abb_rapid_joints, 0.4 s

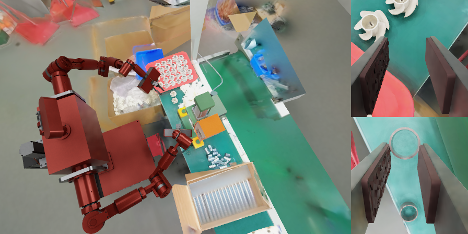R joints 159 -96 -120 -53 35 101 -34, 499 -94 58, 17 22 -96, 92 -40 7, 19. L joints -117 -68 136 -117 -31 79 -4, 489 215 83, 43 -44 -79, -78 -62 -8, 28. Camera 376 -332 1241, 11 28 -95, 93 -37 0
T_ROB_R: MoveAbsJ [158.9,-95.9,-119.8,-53.1,34.8,101.3,-34.4], vmax, fine, tool0;
T_ROB_R: g_MoveTo 19.4;
T_ROB_L: MoveAbsJ [-116.9,-67.8,135.9,-117.0,-30.8,78.9,-3.8], vmax, fine, tool0;
T_ROB_L: g_MoveTo 28.0;

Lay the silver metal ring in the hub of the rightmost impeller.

T_ROB_R: MoveAbsJ [153.9,-94.9,-120.9,-53.6,45.4,84.6,-70.2], vmax, fine, tool0;
T_ROB_R: g_MoveTo 13.7;
T_ROB_L: MoveAbsJ [-105.9,-69.4,140.4,-119.4,-22.3,54.6,18.2], vmax, fine, tool0;
T_ROB_L: g_MoveTo 26.2;
